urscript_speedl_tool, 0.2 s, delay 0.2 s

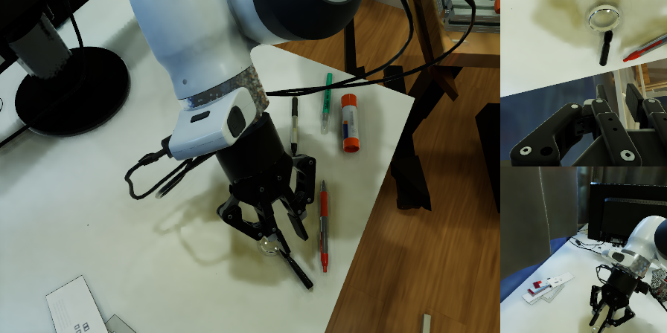R 52 464 137, 40 72 -56, 82 0 58, 27. Camera 544, 0 89 46, 100 0 0

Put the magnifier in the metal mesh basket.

speedl(in_tool([-0.001, 0.003, 0.003, 0.00, 0.00, 0.00]), a=5)
rq_move(175)
